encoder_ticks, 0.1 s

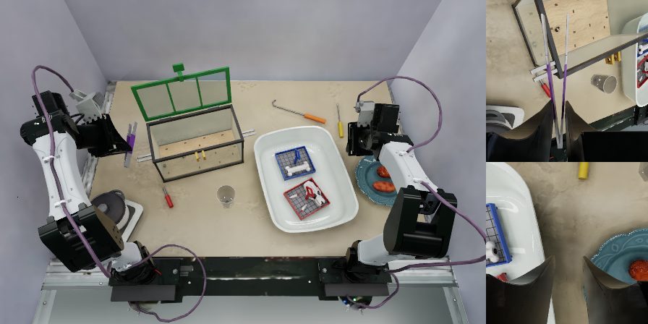R joints -8 85 57 -25 -10 -9, 362 -335 115, 62 7 -78, 7 -100 -3, 31. L joints 26 83 84 -70 38 11, 293 339 239, 53 -42 -74, -1 -87 49, 13. Camera -150 22 976, 47 0 -88, -1 -100 0
1951,3017,2700,1769,1939,1950,31,2343,2997,3004,1256,2480,2172,13

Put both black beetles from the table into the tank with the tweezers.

1979,3208,2832,1872,2008,2013,32,2315,3132,3037,1388,2315,2214,12
